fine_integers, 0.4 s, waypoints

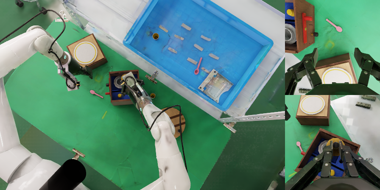R 517 99 225, 27 66 -70, 92 -38 0, 14. L 396 274 187, 0 -21 -98, -71 69 -15, 78. Camera 329 -141 1539, 13 10 -99, 60 -80 0
51715,9941,22514,-21279,-14184,-8869,1350,39606,27381,18740,11649,-28100,3035,7770

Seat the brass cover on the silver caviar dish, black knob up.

50176,12444,18827,-20947,-14646,-8788,28,39585,27355,18732,11632,-28099,3044,7770
